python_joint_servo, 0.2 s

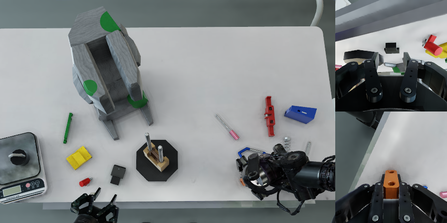R joints 70 -23 -34 85 21 -24 -28, 261 -221 25, 1 0 -100, 86 52 1, 24. L joints 15 38 -25 -104 -36 -9 -33, 203 201 51, 70 -27 -66, 36 93 0, 48. Camera 141 18 1183, 28 1 -96, 2 -100 0
right.servo_j([1.221, -0.409, -0.586, 1.487, 0.372, -0.427, -0.480])
right.gripper.move(0.024)
left.servo_j([0.261, 0.671, -0.439, -1.817, -0.626, -0.161, -0.569])
left.gripper.move(0.048)

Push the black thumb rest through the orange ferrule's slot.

right.servo_j([1.221, -0.410, -0.587, 1.486, 0.371, -0.424, -0.480])
right.gripper.move(0.000)
left.gripper.move(0.047)
